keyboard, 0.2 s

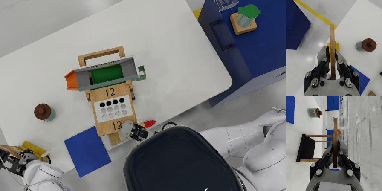R -70 1072 106, -94 2 34, -2 -100 1, 12. L -464 1132 9, -66 67 34, 45 0 89, 12. Camera 1299, 0 98 20, 100 0 0

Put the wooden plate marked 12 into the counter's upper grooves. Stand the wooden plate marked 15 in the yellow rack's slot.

R> a3 w15 x12 L> z32
